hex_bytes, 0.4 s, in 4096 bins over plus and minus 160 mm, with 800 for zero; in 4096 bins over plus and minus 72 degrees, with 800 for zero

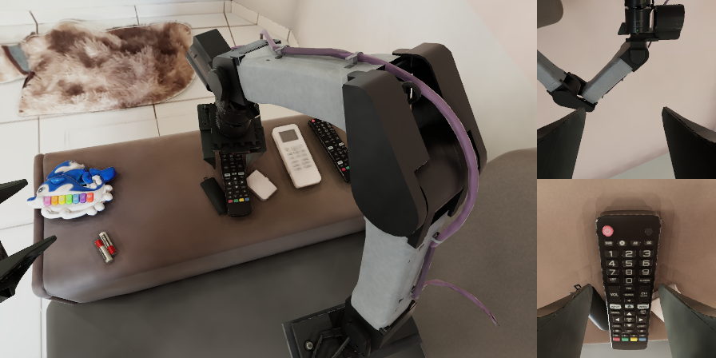R 12 556 315, -4 98 18, 98 0 18, 63. L -216 389 126, 78 18 60, -57 -19 80, 72. Camera 586, 14 89 44, 99 -16 0

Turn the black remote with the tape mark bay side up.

7F280180780080080045D8008008008008008002D7
